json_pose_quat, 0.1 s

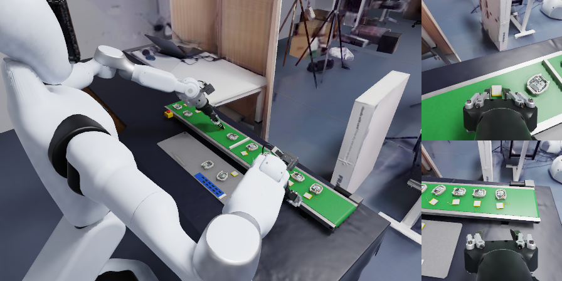R 537 -378 125, 61 5 -79, 8 -100 0, 65. L 732 179 65, 54 -19 -82, -33 -94 0, 28. Camera -115 -723 854, 53 62 -58, 76 -65 1
{"right": {"position": [0.537, -0.378, 0.125], "rotation": [0.015, -0.946, -0.039, -0.322], "gripper": 0.065}, "left": {"position": [0.732, 0.179, 0.065], "rotation": [0.050, 0.940, -0.162, 0.297], "gripper": 0.028}}

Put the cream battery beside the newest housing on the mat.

{"right": {"position": [0.536, -0.378, 0.125], "rotation": [0.015, -0.946, -0.038, -0.322], "gripper": 0.066}, "left": {"rotation": [0.049, 0.939, -0.163, 0.298], "gripper": 0.009}}
